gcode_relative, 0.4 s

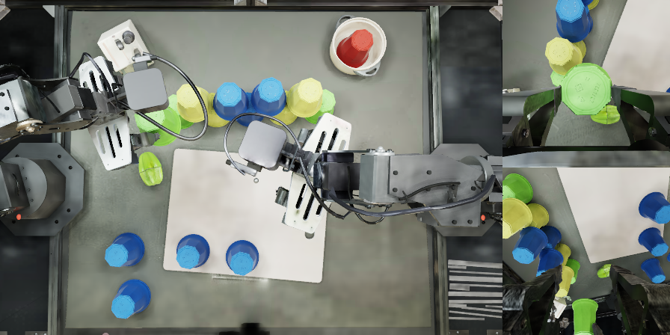R 27 -61 280, 10 31 -95, -94 35 1, 54. L 113 164 250, 11 -39 -91, -96 -28 1, 50. Camera 2 1 850, 5 -1 -100, 0 -100 1

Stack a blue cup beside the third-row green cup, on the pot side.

T1 G91 G1 X-16.3 Y5.4 Z-8.5 A-0.5 B0.1 C0.7 S54.4
T2 G91 G1 X1.9 Y-12.6 Z4.7 A0.2 B0.3 C0.8 S35.7
